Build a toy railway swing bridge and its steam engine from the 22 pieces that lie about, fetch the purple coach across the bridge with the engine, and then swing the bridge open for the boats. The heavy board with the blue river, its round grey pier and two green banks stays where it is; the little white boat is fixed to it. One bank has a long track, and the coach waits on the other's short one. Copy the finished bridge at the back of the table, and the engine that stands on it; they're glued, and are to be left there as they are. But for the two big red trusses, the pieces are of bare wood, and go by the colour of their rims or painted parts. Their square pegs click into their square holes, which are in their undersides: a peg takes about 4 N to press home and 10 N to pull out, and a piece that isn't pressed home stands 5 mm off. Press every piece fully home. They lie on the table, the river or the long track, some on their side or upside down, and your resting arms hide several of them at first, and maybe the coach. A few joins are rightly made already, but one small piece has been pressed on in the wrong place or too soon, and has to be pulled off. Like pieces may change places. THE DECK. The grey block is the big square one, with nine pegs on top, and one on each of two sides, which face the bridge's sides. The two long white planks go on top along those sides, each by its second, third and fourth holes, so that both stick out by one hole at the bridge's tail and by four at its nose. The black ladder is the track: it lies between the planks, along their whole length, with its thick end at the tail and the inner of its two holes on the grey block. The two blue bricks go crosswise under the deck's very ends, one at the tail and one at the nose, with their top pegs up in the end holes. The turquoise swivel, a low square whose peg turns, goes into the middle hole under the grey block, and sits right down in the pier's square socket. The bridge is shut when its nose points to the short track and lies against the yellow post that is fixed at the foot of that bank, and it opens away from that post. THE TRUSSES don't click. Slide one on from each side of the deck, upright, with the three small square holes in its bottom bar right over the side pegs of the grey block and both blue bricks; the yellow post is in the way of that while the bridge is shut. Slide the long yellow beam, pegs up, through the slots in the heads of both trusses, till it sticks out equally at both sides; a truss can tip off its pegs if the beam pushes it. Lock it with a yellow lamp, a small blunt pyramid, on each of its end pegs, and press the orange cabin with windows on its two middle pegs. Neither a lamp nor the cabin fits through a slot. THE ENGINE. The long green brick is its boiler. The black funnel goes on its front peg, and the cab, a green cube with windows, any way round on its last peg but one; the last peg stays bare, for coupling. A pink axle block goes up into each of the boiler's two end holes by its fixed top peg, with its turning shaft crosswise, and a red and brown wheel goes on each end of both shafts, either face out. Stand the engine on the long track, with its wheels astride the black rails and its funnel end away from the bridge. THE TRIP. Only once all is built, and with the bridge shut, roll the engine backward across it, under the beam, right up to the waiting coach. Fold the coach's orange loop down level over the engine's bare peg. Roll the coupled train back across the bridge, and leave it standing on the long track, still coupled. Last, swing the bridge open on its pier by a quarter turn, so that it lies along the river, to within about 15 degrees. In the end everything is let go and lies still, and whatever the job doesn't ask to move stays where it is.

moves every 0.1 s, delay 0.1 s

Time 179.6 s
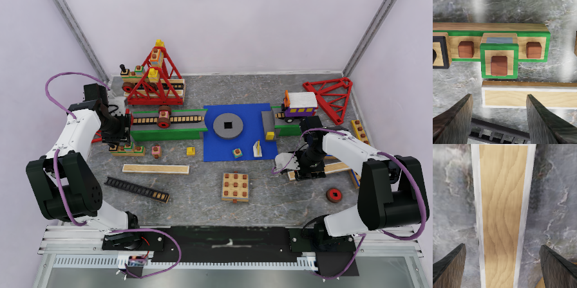C561 R583706335497600499488501599056 L414686360501594535600501497039

hold
hold
hold
R500500500500500500462
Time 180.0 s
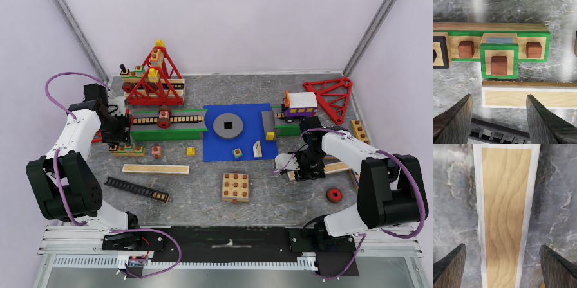C561 R583706335497600498488502599056 L414686360501594535600501497039

R500500500500500500462
R500500500500500500473
R500500500500500500487
R500500500500500500487
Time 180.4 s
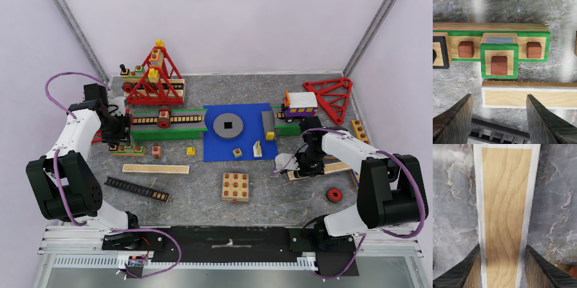C561 R583706335497600498488502599031 L414686360501594535600501497039

R500500500500500500487
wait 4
R500484500
R500467501
R503453506501504500490
R505441512503507500490
R511442515504513501490
R515448513502518501490
